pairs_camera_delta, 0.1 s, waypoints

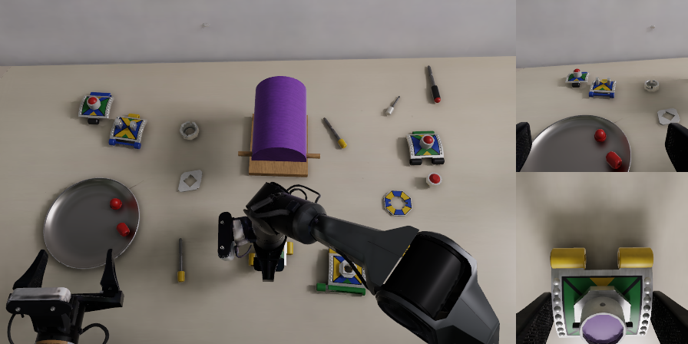R 21 145 852, 2 41 91, 3 -91 41, 72. L -294 141 699, -5 -79 61, 100 0 8, 100. Camera 872, -3 -43 -90

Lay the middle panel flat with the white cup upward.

R: position x=+5 y=+6 z=+14 rotation rx=+0.0 ry=+0.5 rz=-0.2 grip=-41 | L: position x=+0 y=+0 z=+0
